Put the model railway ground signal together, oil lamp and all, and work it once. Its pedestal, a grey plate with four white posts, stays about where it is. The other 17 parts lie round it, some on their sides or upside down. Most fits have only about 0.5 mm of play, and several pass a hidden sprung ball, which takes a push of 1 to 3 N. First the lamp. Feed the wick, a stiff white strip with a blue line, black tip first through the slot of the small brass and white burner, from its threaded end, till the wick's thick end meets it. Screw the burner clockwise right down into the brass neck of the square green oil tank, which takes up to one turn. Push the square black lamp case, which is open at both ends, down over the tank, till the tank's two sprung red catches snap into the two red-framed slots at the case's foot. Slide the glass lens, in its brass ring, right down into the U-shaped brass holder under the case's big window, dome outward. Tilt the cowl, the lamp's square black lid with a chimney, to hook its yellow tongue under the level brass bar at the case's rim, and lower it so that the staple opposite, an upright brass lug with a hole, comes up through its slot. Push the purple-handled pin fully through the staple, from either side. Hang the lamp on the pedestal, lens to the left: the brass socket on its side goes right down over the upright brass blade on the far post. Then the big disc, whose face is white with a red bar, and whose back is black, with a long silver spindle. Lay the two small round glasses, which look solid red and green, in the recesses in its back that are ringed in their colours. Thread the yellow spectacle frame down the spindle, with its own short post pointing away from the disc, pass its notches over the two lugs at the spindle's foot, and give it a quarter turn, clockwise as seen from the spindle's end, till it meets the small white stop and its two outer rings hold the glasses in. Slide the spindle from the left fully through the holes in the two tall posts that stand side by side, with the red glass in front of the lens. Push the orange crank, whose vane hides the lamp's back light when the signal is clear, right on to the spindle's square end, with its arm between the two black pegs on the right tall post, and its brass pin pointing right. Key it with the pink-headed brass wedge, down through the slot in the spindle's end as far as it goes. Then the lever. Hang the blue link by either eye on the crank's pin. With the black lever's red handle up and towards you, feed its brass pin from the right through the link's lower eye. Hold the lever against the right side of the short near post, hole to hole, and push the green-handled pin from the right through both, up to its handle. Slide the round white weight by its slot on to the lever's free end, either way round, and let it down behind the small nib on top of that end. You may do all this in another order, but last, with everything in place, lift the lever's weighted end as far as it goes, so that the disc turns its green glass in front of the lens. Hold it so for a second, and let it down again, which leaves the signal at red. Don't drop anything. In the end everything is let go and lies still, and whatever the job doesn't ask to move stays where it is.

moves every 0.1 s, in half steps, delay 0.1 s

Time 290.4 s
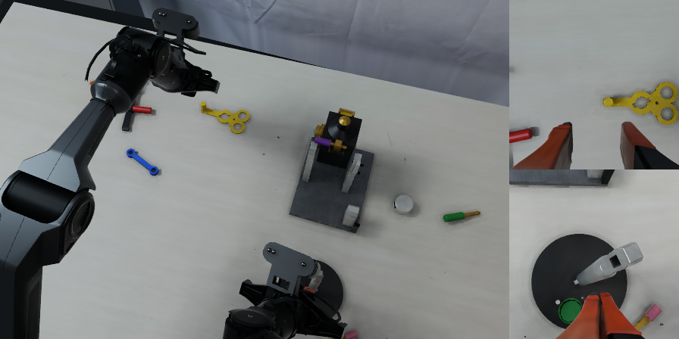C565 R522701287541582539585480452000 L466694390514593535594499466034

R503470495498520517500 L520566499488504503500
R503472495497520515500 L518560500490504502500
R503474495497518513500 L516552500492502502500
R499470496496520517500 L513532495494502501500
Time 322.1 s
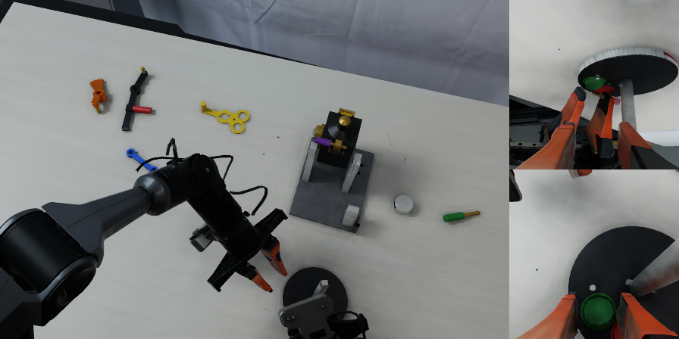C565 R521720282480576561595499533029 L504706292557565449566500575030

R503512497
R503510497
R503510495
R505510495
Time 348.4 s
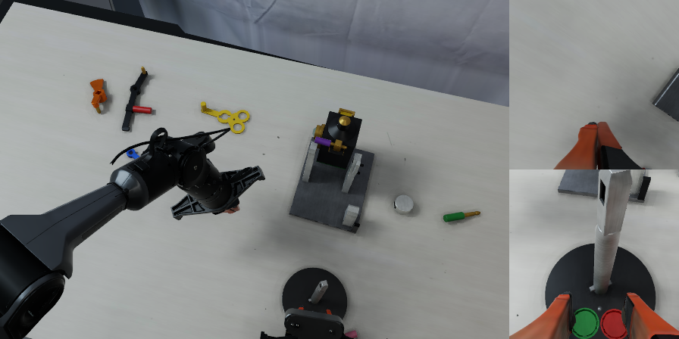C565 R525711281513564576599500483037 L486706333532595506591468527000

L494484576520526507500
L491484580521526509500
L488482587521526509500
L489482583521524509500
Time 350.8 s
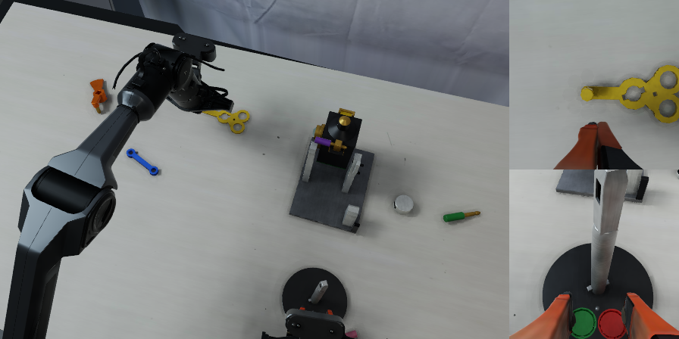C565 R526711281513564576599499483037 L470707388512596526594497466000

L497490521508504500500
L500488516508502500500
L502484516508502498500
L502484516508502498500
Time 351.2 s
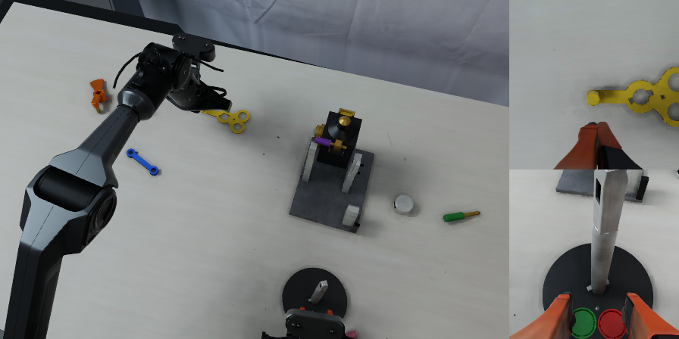C565 R526711281513564576599499483037 L470708389511596526594498465000

L502484516508502498500
L502486516508500498500
L503486514506500499500
L503490512
L502494508
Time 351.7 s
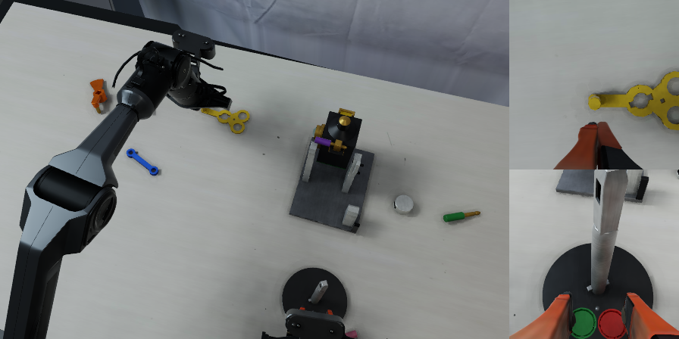C565 R526711281513564576599499483037 L470706390512595528594498465000

hold
hold
hold
hold
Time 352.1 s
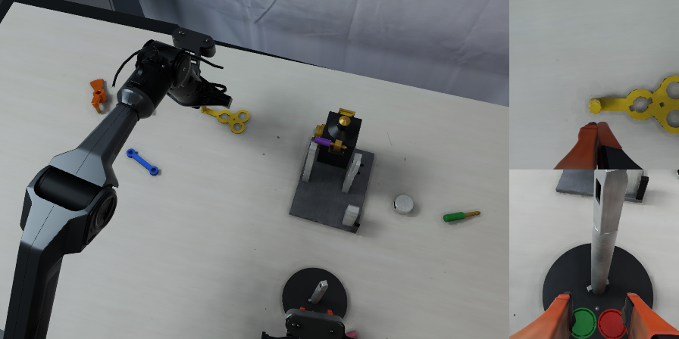C565 R526711281513564576599499483037 L470706391512595528594499465000

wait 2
R502512516
R505522530
R502524526
R497526523
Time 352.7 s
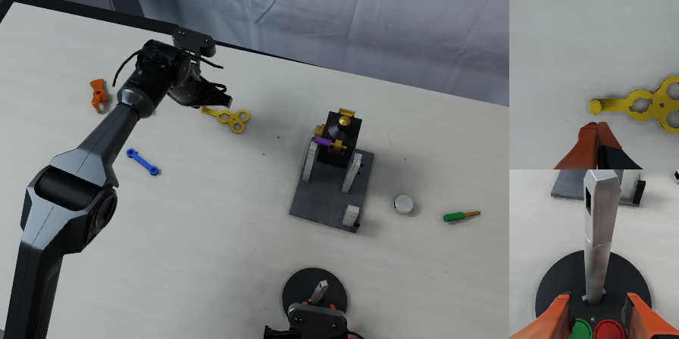C565 R527713285515563577598499482037 L470706391512595528594499465000

R495524520
R493524520
R490520519
R489514513
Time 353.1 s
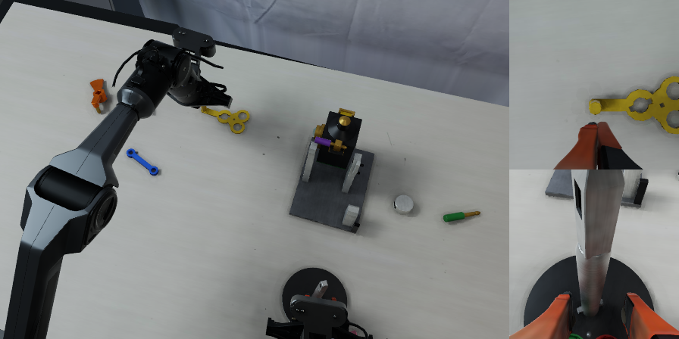C565 R528716288515563576598498483037 L470706391512595528594499465000

R490512511
R490514511
R491516514
R490514511
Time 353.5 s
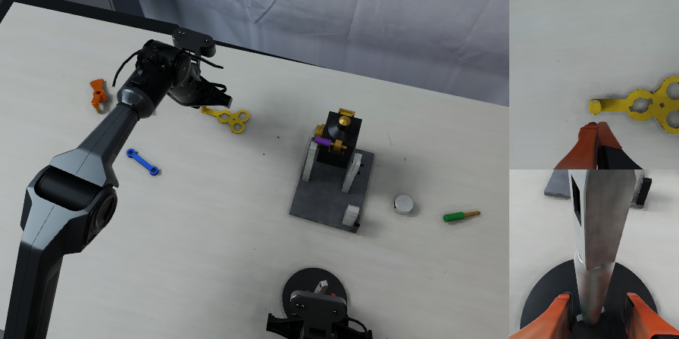C565 R529717290515563576598498483037 L470706391512595528594499465000

R490512509
R489510507
R489508507
R491508504
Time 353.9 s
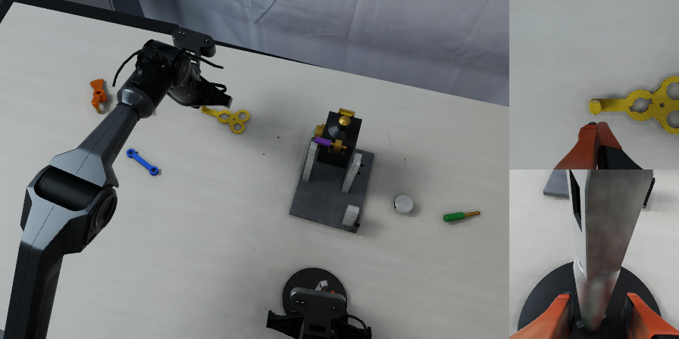C565 R529718291514563576599498483037 L470706391512595528594499465000

R490506502
R490506500
R490506500
R490506500
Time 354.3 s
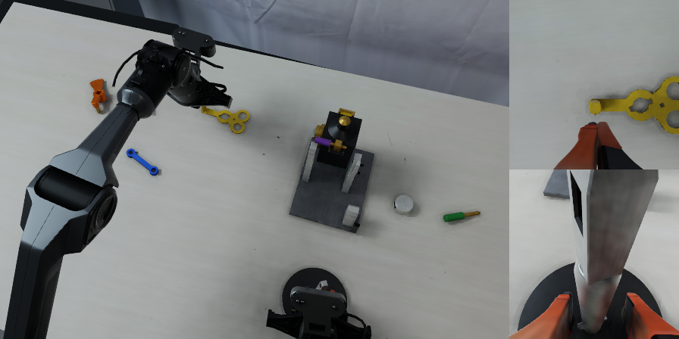C565 R528718291514563576599499483037 L470706391512595528594499465000

R492506500
R496504499
hold
hold
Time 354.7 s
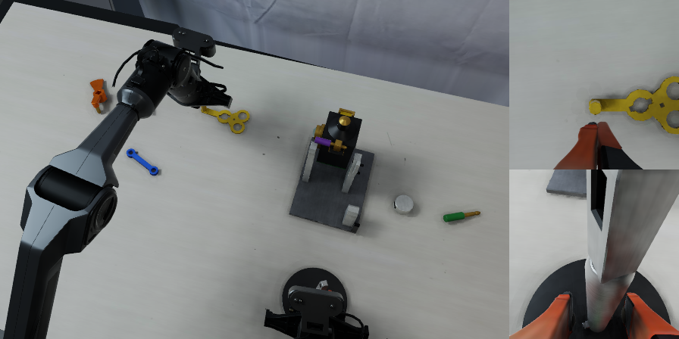C565 R528719291513564576599499483037 L470706391512595528594499465000

R498500500500502500464
R500500500500502500464
R500500500500502500479
R502500500500500500487
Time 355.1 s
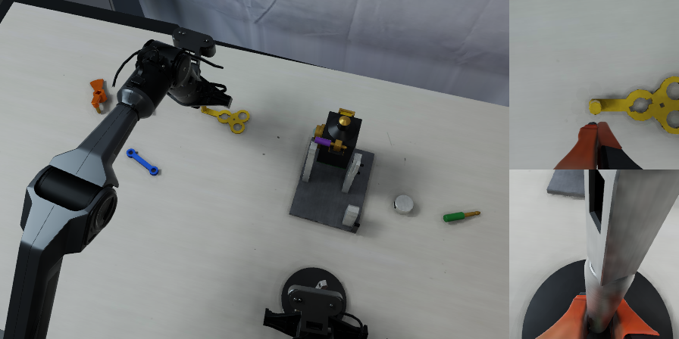C565 R527719291514564576598500483014 L470706391512595528594499465000

R502500500500500500487
R502500500500500500487
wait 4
R500492500 L492472500506500499500
R500482500 L485444499509498496500
R500474500 L479418497513496495500
R500464502 L476402495517496494500
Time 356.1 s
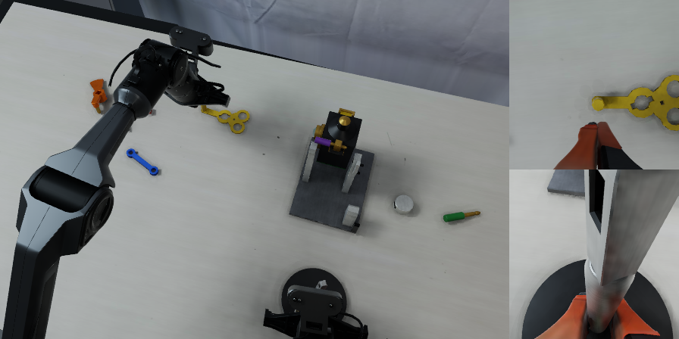C565 R528718290514565575599499483015 L468699390513594532594498466000

R499464504 L478414495515498494500
R497448511507500502490 L475412492517498494500
R496434517509498502490 L470406485517496494500
R495418532515488503490 L466396477519496493500
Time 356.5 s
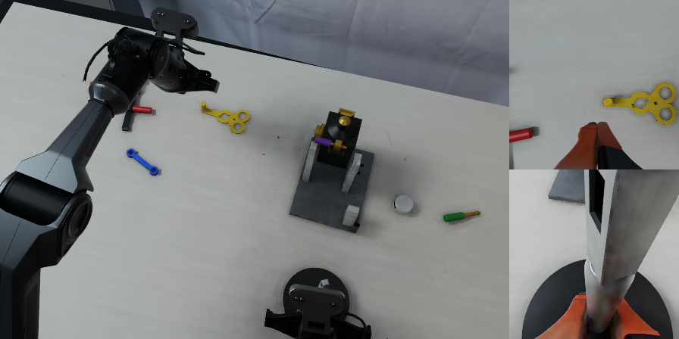C565 R527712291513564575599499484015 L464686389515591539595498468000

R498414544519480502490 L465388474521496493500
R498430542521476501490 L464396472521496493500
R492446537518472500490 L466406471519496495500
R494464526515476501490 L472428476516498496500
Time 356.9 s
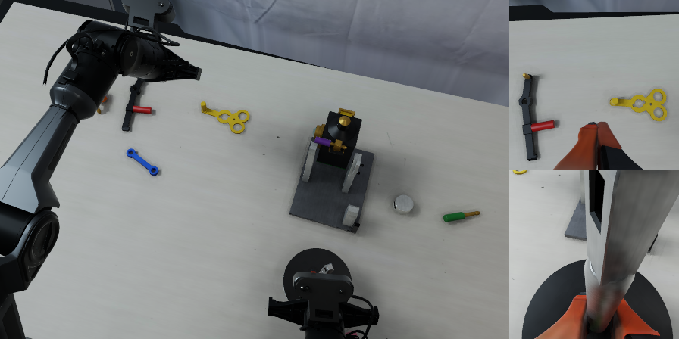C565 R527702297502557582600501497015 L457667384517585550595498470000

R494476518511478502490 L473432472516498496500
R495484514511478502490 L469430466517496496500
R494486510509480502490 L474436469516498496500
R493490506506478501490 L483456481512498497500
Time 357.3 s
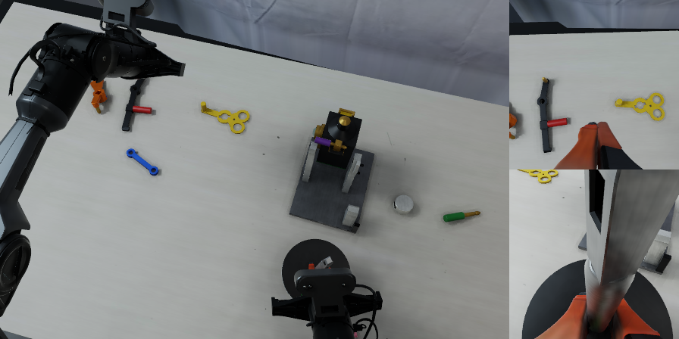C565 R526701299493555583600501508015 L453658380518581556596499472000

R492494500504474499490 L492478492506500499500
R494504493502472500490 L497492497
R495510487498470499490 L499496496
R497520480495472497490 L499496496
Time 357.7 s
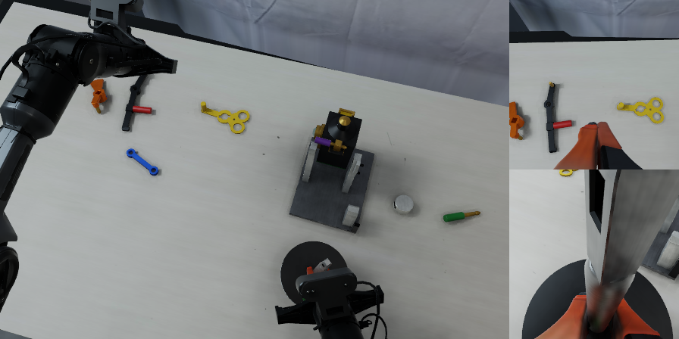C565 R526704297482557580598500522015 L452656379518580558596499472000

R501526477493474496490 L499496496
R500516484495482497490 L499496496
R499520488496488499490 L500494498
R500522492498490500490
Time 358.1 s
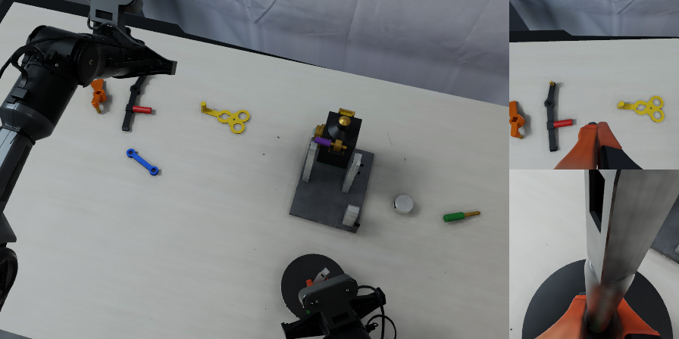C565 R526709293474562574594499534015 L452656379518580558596499472000

R502522493498492500490
R501514496
R500508500502496501490
R500504502
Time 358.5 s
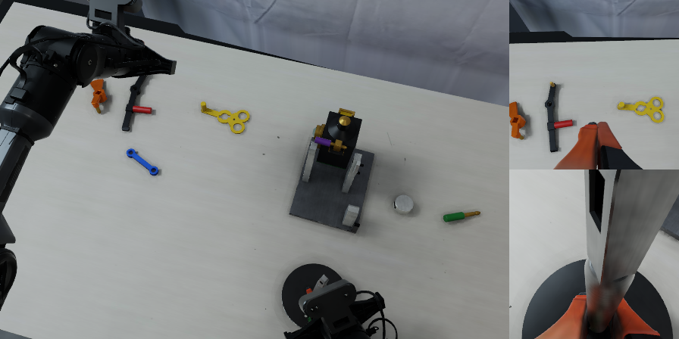C565 R526714291472565571593499538015 L452655379518579558596499472000

R500504502504496501490
R500506500
R499504502503496503490
R499498504
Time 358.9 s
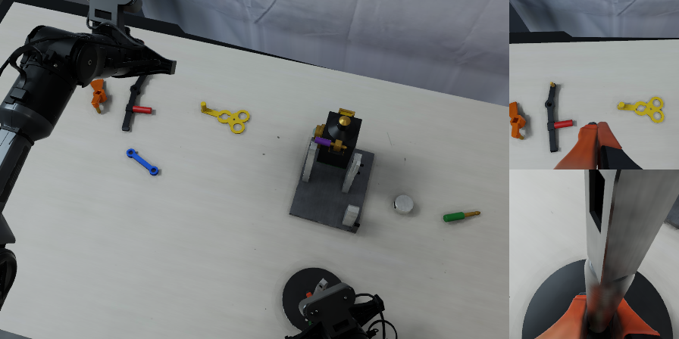C565 R527716290471566570592499539015 L452655379518579558596499472000

R498492507
R498490507505500503490
R500490508507502502490
R500490508507502502490
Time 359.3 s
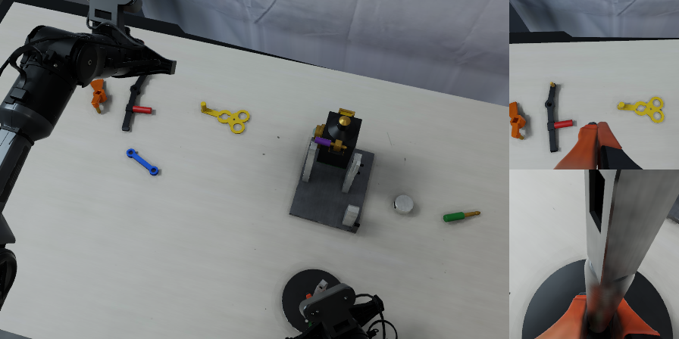C565 R526716290470565570592500540015 L452655379518579558596499472000

R499492506
R500496502
hold
hold
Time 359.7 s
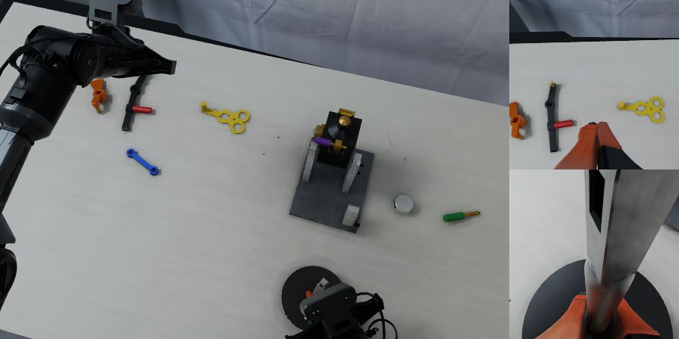C565 R526715291470564571592500539015 L452655379518579558596499472000

hold
hold
hold
R500504500
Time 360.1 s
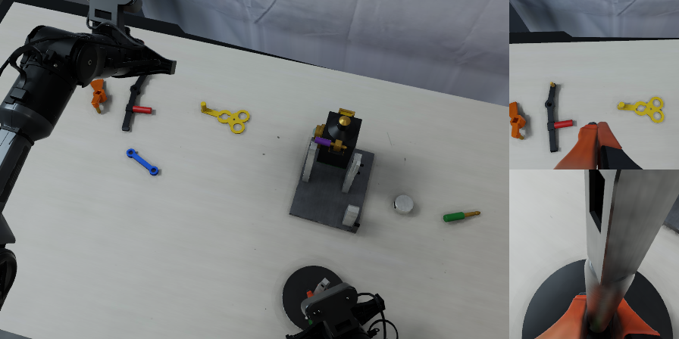C565 R527715291470564571592500539015 L452655379518579558596499472000

R500506500
R500508500
R498510500
R498510500
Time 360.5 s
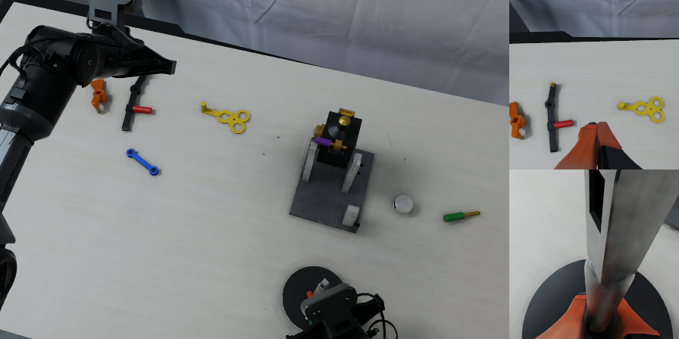C565 R527717291470564571592500539015 L452655379518579558596499472000

R498510499498498499490
R498508499
R498508500
R498508500
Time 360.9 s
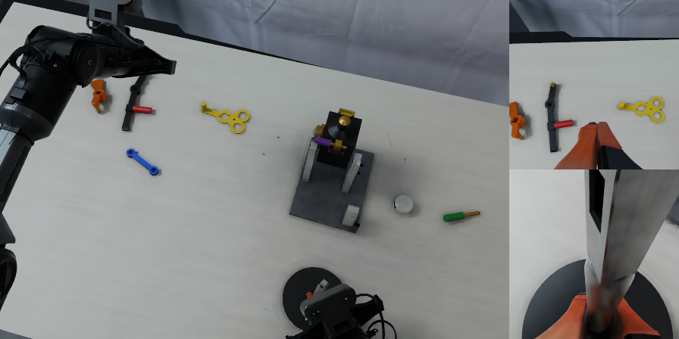C565 R527718290471565570592500539015 L452655379518579558596499472000

R498508500
R497504503
hold
hold
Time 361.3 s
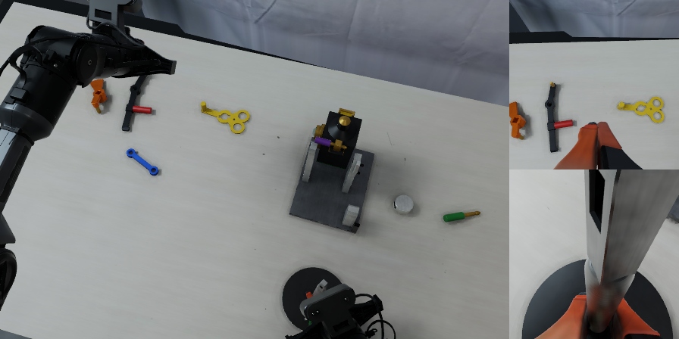C565 R527719291471564571592499539015 L452655379518579558596499472000

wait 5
R500500498500500500514 L505520505497508503530
R500500500500500500514 L510538508493518504530
R500500500500500500511 L515562513489528507520
L521582518485536508500
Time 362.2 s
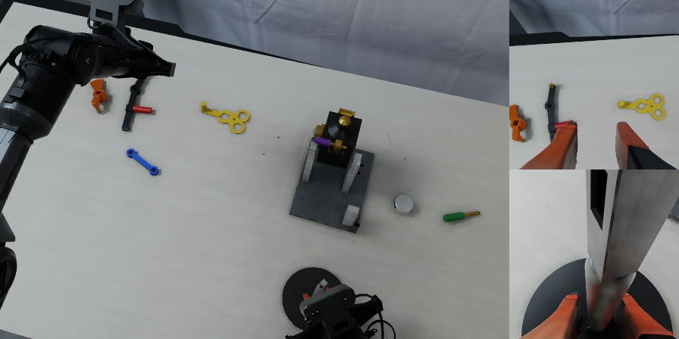C565 R527719291471564571592499539027 L453658380521581555593501464029

R502490493 L523592519485540508500
R507484486 L523592519487542505500
R512476474 L522588515488542503500
R516472463 L522586515490542500500
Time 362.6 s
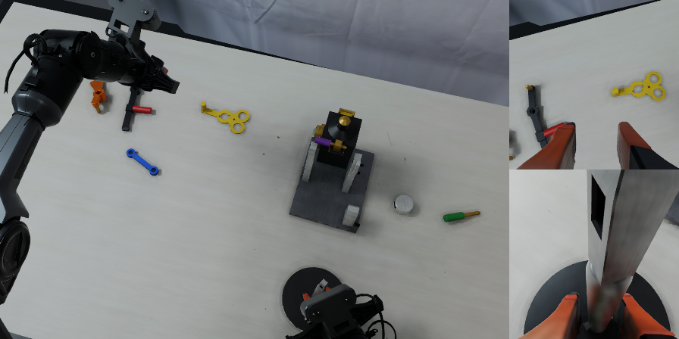C565 R527717290470563571592500539027 L457672384529585544583501444029

R518466456 L520584514493544498500
R520460454 L519586512495544495500
R520448454502500500500 L519586512496544493500
R520440456507500502500 L521584511500544492500
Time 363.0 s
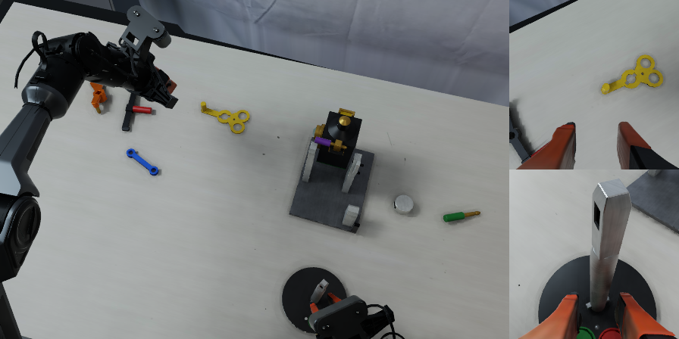C565 R529707283469561573592499540027 L460687387541585533565498424029

R514430472514500507500 L521578511502540489500
R507424488519502510500 L521574511503538489500
R501434498519502510500 L519560510504530491500
R507434511519504510500 L525564510504524491500
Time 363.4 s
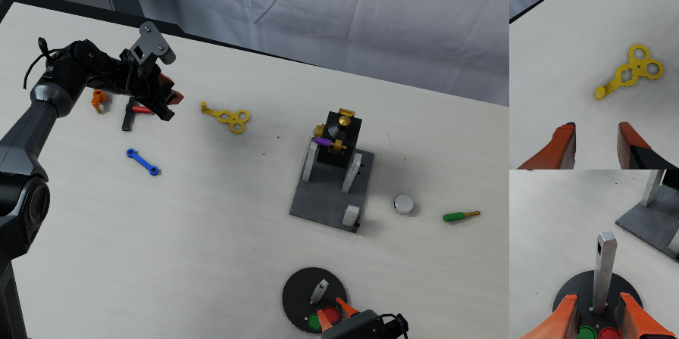C565 R530696282466552579592499540027 L463698390551581527549499413029

R510428524521510511500 L534570512504522491500
R511426530521510511500 L536570514504518491500
R522428542516514508500 L527548510501512494500
R535432549514520507500 L517524504499506494500
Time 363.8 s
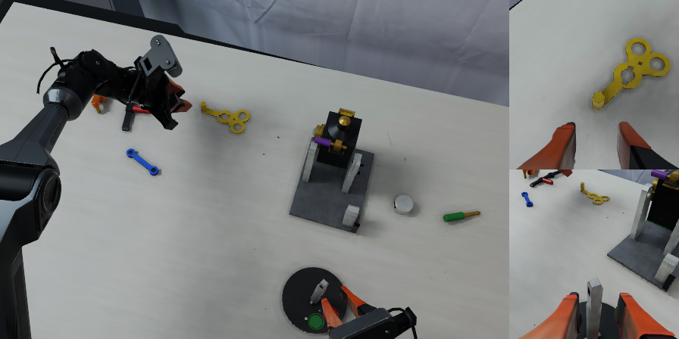C565 R531685288468542585594500535027 L467707392556579525541500409029

R534440547512520505500 L512508499
R543446549509520504500 L511504495
R552450553505524505500 L511506495
R552458551503522503500 L511508493
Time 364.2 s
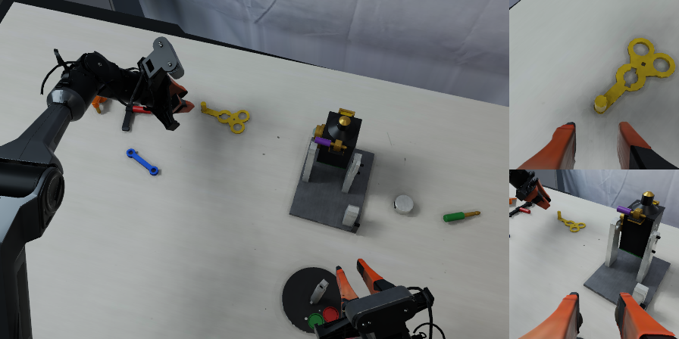C565 R537676296476536590597500526027 L467707393557579525541500409029

R555468550500522502500 L509508494
R561472549498524500500 L505506495
R561474547498522500500 L503504497
R567486546494524499500 L503502497
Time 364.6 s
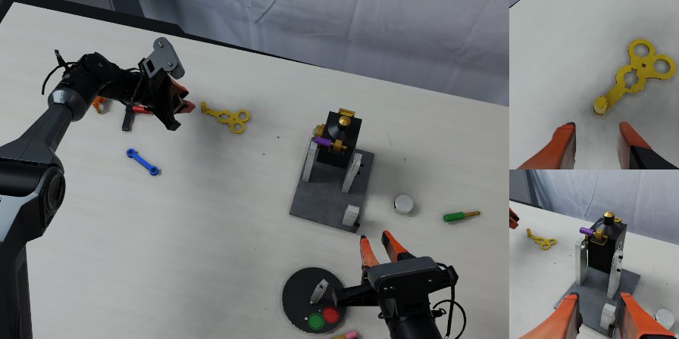C565 R547671305489535593599499512027 L468708393557578525541499409029

R570500543490524500500
R567508539490522500500
R545506524492516502500
R525520508490508502500
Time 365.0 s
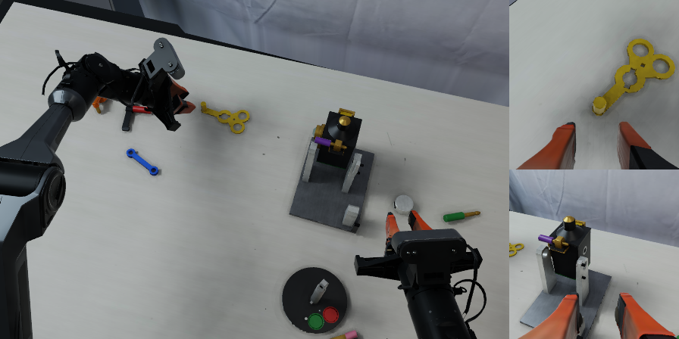C565 R555671311498539592600499503027 L468708392557578524541498409029

R513530501490504500500
R510536500488504503500
R508536498488504501500
R507532496490504500500
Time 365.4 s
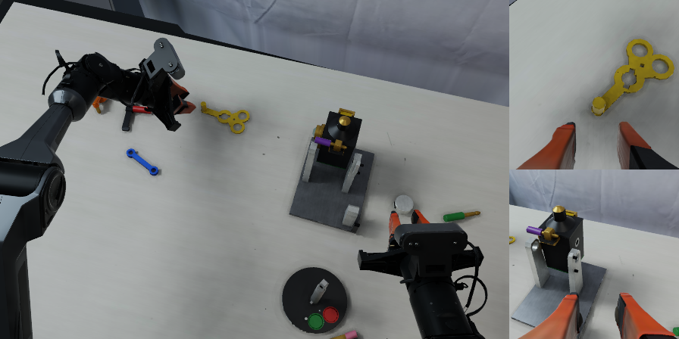C565 R556675312499544590600499502027 L468708392557578524541498409029

R507528494490502500500
R505528495490502502500
R504528493490502502500
R506528492490504502500
